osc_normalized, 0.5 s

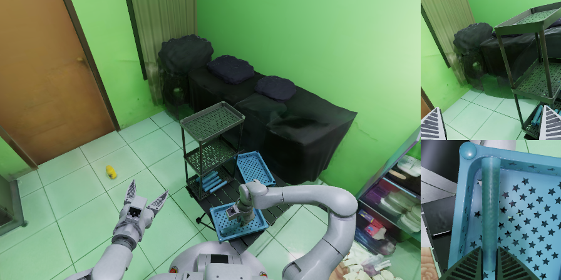R 355 -101 72, 0 -1 -100, 89 45 0, 16. L 290 291 486, 94 -1 -34, -11 -96 -27, 119. Camera -125 59 1187, 70 2 -72, 5 -100 2

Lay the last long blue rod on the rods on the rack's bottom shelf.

[-0.001, 0.001, 0.125, 0.000, 0.000, 0.000, 0.86, 0.000, 0.000, 0.000, 0.000, 0.000, 0.000, -0.98]
